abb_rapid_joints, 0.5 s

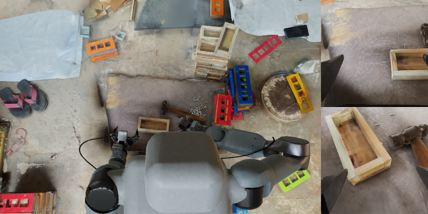R joints -33 41 -60 97 42 -6 5, 340 -27 74, 38 63 -68, 85 -52 -1, 92. L joints 115 -76 -30 -122 -10 14 -1, 299 217 175, 81 -10 -58, -12 -99 0, 101. Camera -6 44 1487, 30 0 -95, -1 -100 0
T_ROB_R: MoveAbsJ [-32.7,40.5,-59.7,97.3,42.4,-5.8,4.8], vmax, fine, tool0;
T_ROB_R: g_MoveTo 91.8;
T_ROB_L: MoveAbsJ [114.7,-75.6,-30.0,-122.5,-9.8,14.4,-1.3], vmax, fine, tool0;
T_ROB_L: g_MoveTo 101.4;

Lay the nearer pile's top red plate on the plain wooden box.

T_ROB_R: MoveAbsJ [-41.8,31.7,-53.3,102.9,55.1,0.4,21.7], vmax, fine, tool0;
T_ROB_R: g_MoveTo 92.4;
